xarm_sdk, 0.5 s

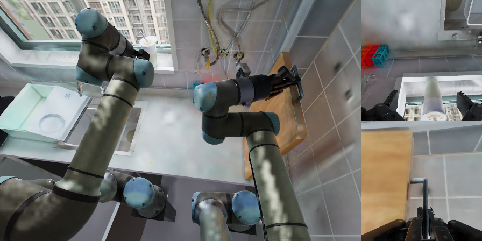R 331 -295 536, 42 -89 -14, 0 -16 99, 9. L 484 281 458, 53 -3 -85, 6 100 0, 87. Camera -118 -33 983, 52 13 -85, 14 -99 -7
right.set_servo_cartesian([331.5, -294.8, 535.9, 98.1, -4.0, 24.8])
right.set_gripper_position(88)
left.set_servo_cartesian([484.4, 281.1, 457.9, -180.0, 31.9, 176.9])
left.set_gripper_position(846)

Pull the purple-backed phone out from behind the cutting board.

right.set_servo_cartesian([331.7, -263.4, 537.2, 99.0, -4.3, 24.6])
right.set_gripper_position(2)
left.set_servo_cartesian([484.5, 281.2, 458.0, -180.0, 31.9, 176.8])
left.set_gripper_position(849)
